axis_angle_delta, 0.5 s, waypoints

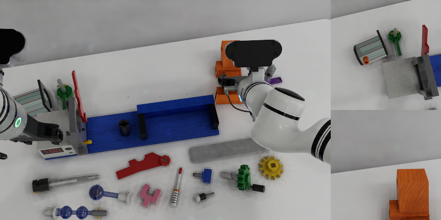R 544 -183 43, 66 -9 -74, -12 -99 2, 56. L 387 230 193, 21 -3 -98, -16 -99 0, 41. Camera 110 55 785, 45 -7 -89, -15 -99 0

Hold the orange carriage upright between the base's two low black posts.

right position: 0.2 0.3 -0.4; rotation: 0.47 0.82 0.33 0.4; gripper: 0.0
left position: 0.0 0.0 0.0; gripper: 4.0
